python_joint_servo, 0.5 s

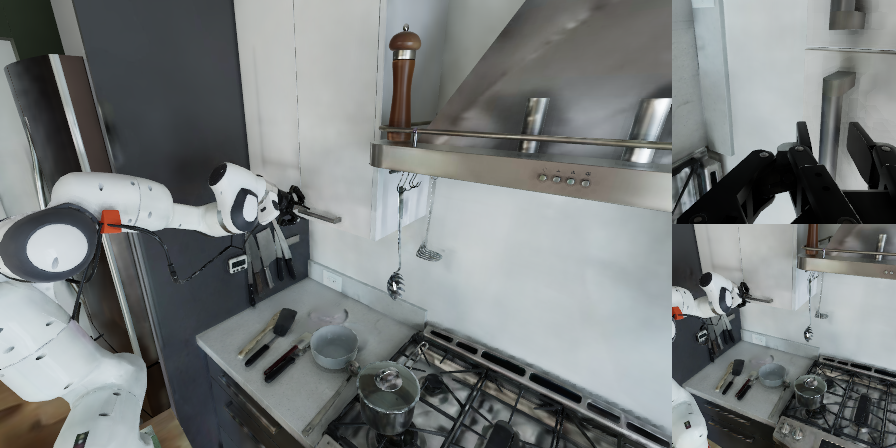R joints -23 -19 39 -125 -6 169 111, 633 220 538, 85 9 -52, 52 4 85, 33. Camera 23 -592 889, 64 68 -36, 73 -68 0
arm.servo_j([-0.394, -0.334, 0.685, -2.183, -0.105, 2.941, 1.945])
arm.gripper.move(0.033)

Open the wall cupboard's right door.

arm.servo_j([-0.481, -0.296, 0.763, -2.163, -0.176, 2.990, 1.992])
